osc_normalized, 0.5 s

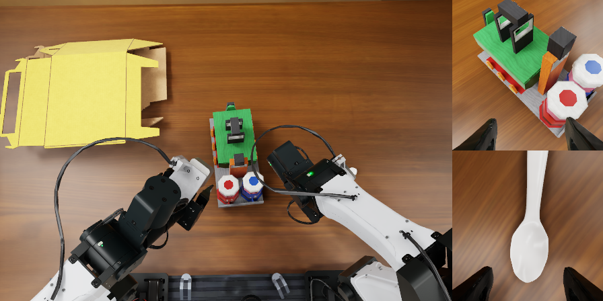R 200 -175 48, 14 -25 -96, -83 -56 2, 52. L 205 76 177, 60 -48 -64, -63 -78 -2, 51. Camera 28 21 917, 31 0 -95, -1 -100 0

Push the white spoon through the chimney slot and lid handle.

[-0.001, 0.002, -0.023, 0.003, -0.003, 0.001, -0.08, 0.000, 0.000, 0.000, 0.000, 0.000, 0.000, -0.06]
